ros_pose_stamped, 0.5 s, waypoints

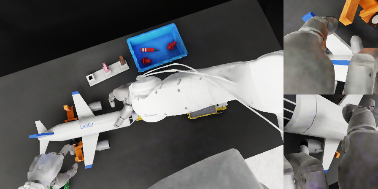R 390 93 122, -42 40 -82, -86 12 50, 71, tips -53 -59 199, -49 -141 198, -19 -80 96, 0 -82 92, 20 -87 81. L 308 284 77, -2 -38 -93, 100 -6 0, 28, tips -43 82 196, -41 117 196, -17 78 100, 1 80 93, 21 83 84. Camera 256 60 998, 19 -7 -98, -35 -94 0
right_pose: {position: {x: 0.3901, y: 0.0927, z: 0.1221}, orientation: {x: 0.593, y: -0.746, z: -0.301, w: 0.043}}
right_gripper: {position: 0.0706}
right_thumb: {thumb_x: -0.0531, thumb_y: -0.0587, thumb_z: 0.1990}
right_index: {index_x: -0.0490, index_y: -0.1414, index_z: 0.1983}
right_middle: {middle_x: -0.0192, middle_y: -0.0798, middle_z: 0.0963}
right_ring: {ring_x: 0.0002, ring_y: -0.0821, ring_z: 0.0924}
right_little: {little_x: 0.0200, little_y: -0.0874, little_z: 0.0809}
left_pose: {position: {x: 0.3075, y: 0.2836, z: 0.0766}, orientation: {x: 0.714, y: 0.674, z: -0.140, w: 0.132}}
left_gripper: {position: 0.0283}
left_thumb: {thumb_x: -0.0433, thumb_y: 0.0818, thumb_z: 0.1956}
left_index: {index_x: -0.0406, index_y: 0.1168, index_z: 0.1963}
left_middle: {middle_x: -0.0168, middle_y: 0.0785, middle_z: 0.1001}
left_ring: {ring_x: 0.0011, ring_y: 0.0797, ring_z: 0.0928}
left_little: {little_x: 0.0209, little_y: 0.0825, little_z: 0.0844}

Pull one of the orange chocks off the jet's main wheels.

right_pose: {position: {x: 0.3865, y: 0.0934, z: 0.1135}, orientation: {x: 0.593, y: -0.745, z: -0.301, w: 0.043}}
right_gripper: {position: 0.0731}
right_thumb: {thumb_x: -0.0530, thumb_y: -0.0589, thumb_z: 0.1991}
right_index: {index_x: -0.0489, index_y: -0.1411, index_z: 0.1983}
right_little: {little_x: 0.0200, little_y: -0.0875, little_z: 0.0808}
left_pose: {position: {x: 0.3063, y: 0.2819, z: 0.0680}, orientation: {x: 0.711, y: 0.675, z: -0.141, w: 0.136}}
left_gripper: {position: 0.0249}
left_thumb: {thumb_x: -0.0429, thumb_y: 0.0826, thumb_z: 0.1953}
left_index: {index_x: -0.0402, index_y: 0.1157, index_z: 0.1959}
left_middle: {middle_x: -0.0167, middle_y: 0.0784, middle_z: 0.1002}
